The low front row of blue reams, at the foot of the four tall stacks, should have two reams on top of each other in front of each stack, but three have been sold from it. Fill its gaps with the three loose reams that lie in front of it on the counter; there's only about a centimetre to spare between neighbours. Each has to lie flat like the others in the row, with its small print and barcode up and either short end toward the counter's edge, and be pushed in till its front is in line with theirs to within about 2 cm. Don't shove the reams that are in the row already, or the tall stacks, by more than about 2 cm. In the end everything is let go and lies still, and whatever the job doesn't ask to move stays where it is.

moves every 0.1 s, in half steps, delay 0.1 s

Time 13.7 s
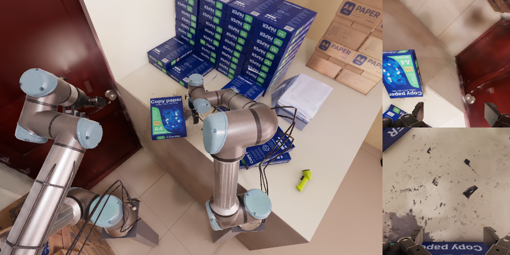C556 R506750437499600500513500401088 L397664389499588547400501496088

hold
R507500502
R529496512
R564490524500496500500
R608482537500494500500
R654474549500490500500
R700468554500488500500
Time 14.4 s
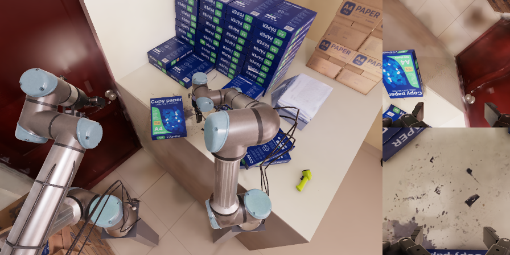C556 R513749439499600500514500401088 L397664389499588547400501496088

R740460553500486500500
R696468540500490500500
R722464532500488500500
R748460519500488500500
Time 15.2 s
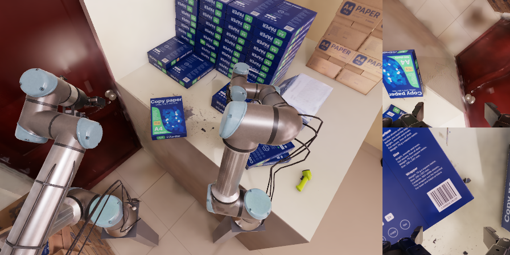C556 R564741447499600500524500403088 L397664389499588547400501496088

R736460462502488499500
R751458443502486499500
R700468449500490500500
R717466429500488500500
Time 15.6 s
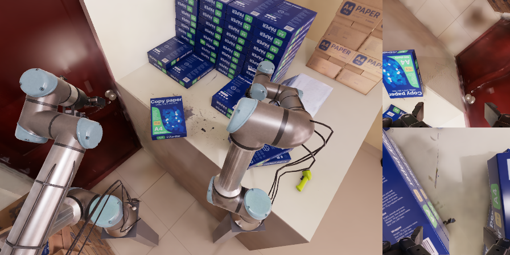C556 R593736444499600501529501404088 L397664389499588547400501496088

R720464413500486500500
R731460395500486500500
R682468412500488500500
R671468405499490498500
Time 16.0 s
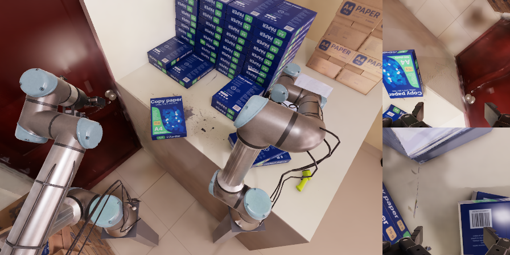C556 R623731433499600500535501406088 L397664389499588547400501496088

R656470404499490498500
R643470404499490498500
R625474412500492500500
R595480430500494500500
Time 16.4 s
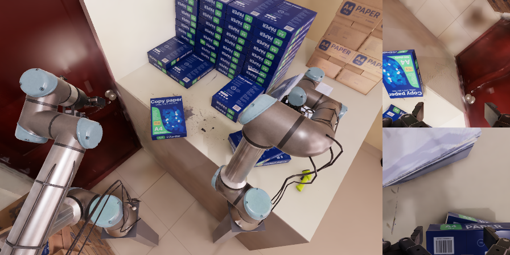C556 R639728423500600500538500407088 L397664389499588547400501496088

R563486453
R535492472
R519496486
R508498493
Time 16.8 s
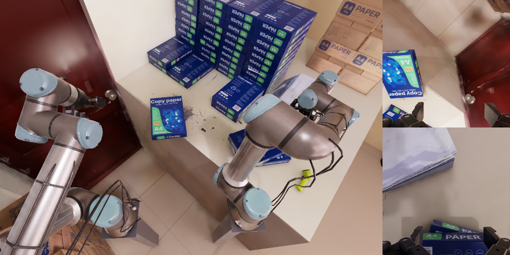C556 R648726416500600500540500408088 L397664389499588547400501496088

R503500497
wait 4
L505510503499502503500
L521538512495506510500
L543580524490514520500
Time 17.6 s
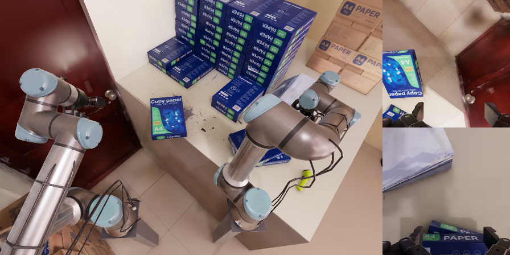C556 R649726416500600500540500408088 L397664389499588547400500496088

L570624534486522534500
L595662541484530547500
L616688541487538559500
L631696536492546568500
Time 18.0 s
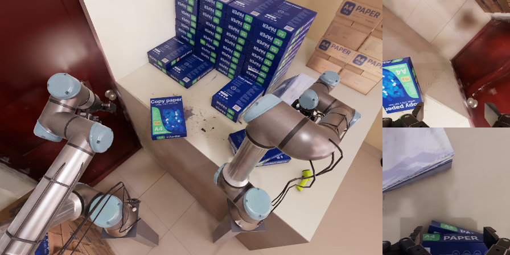C556 R648726416500600500540500408088 L405677392492590543401489504088

L637692528500552571500
L636674519508554571500
L628650512513554567500
L611618504516548556500
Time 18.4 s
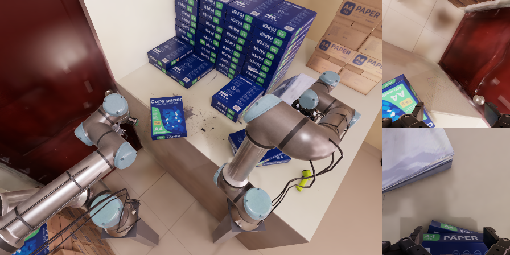C556 R648726416500600500540500408088 L422702396473585546413458526088

L584584500515538541500
L554552499511526528500
L532530500507516517500
L517516501505508509500
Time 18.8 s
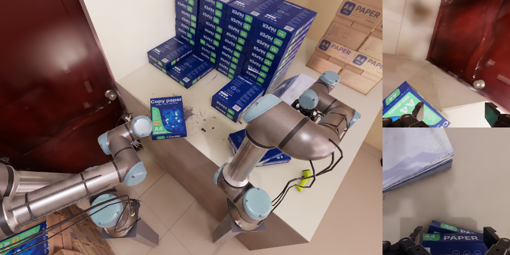C556 R648726416500600500540500408088 L431712396467577554425444535088

L508508499
L504504501
hold
hold
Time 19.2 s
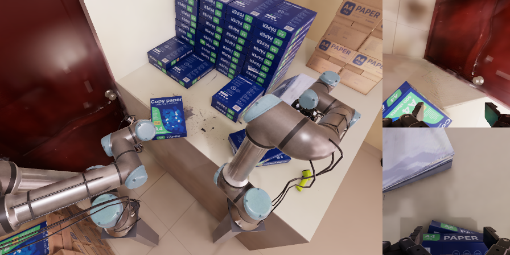C556 R648726416500600500540500408088 L433713396467576556427441536088

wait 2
L503504501
L514510510501504502500
L531524519502508506500
L552538532506514511500
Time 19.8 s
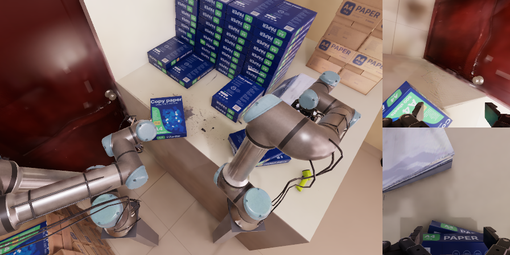C556 R648726416500600500540500408088 L434714397467575557428441536088

L574556541507518517500
L592574550511524522500
L605590552515528527500
L611604551516532531500
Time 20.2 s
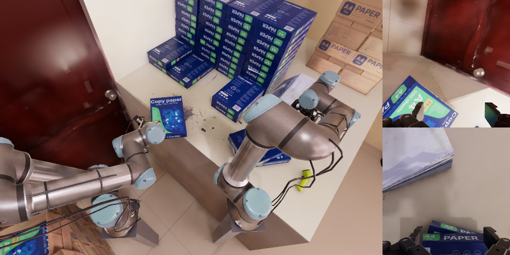C556 R648726416500600500540500408088 L442720402466572561434436539088

L613616546519536534500
L610624536520538536500
L603628526522540537500
L591626515523540539500
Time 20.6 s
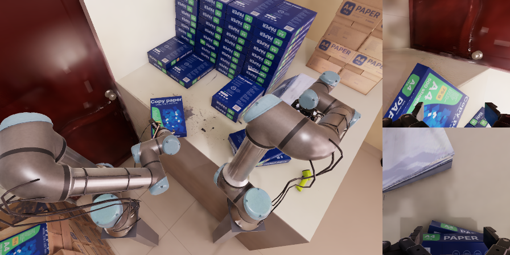C556 R648726416500600500540500408088 L455733407467562571450425542088

L578622507523540539500
L564614496525538538500
L551602490524536536500
L537588486524534534500
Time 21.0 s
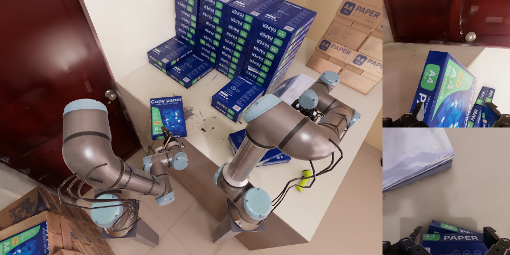C556 R648726416500600500540500408088 L466750409471548583472413540088

L526574483522532531500
L517560482519528527500
L511546482518524524500
L505534484514520519500
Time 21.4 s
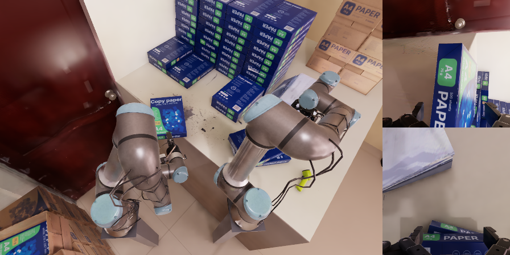C556 R648726416500600500540500408088 L469759407477536590488407535088

L503522489511514513500
L502514493507510508500
L501506496504506505500
L501504497
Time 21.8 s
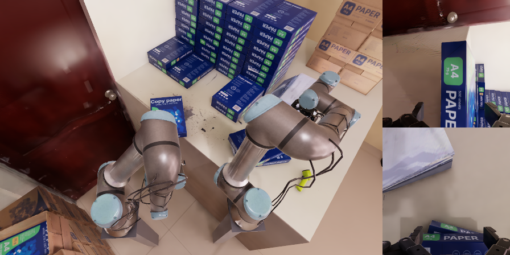C556 R648726416500600500540500408088 L470761405480532593495405531088

hold
hold
hold
hold
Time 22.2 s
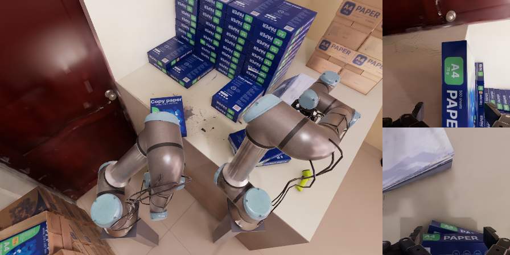C556 R648726416500600500540500408088 L470761405481531593496405531088

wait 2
L497504511
L497508522
L494510533
L493512542
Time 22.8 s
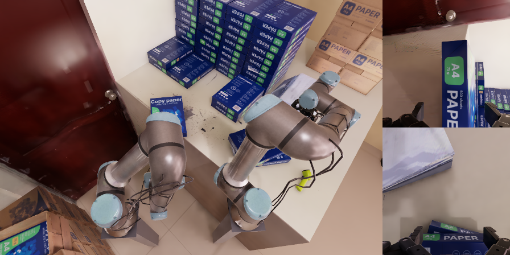C556 R648726416500600500540500408088 L470762406481531593497405531088

L491512545
L490512547
L490510547
L489508550
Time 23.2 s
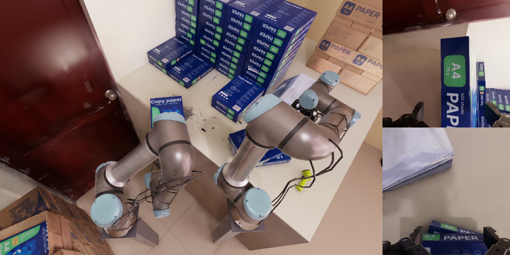C556 R648726416500600500540500408088 L469763412481531593496405531088

L489506550
L489506550
L489504550
L489504550
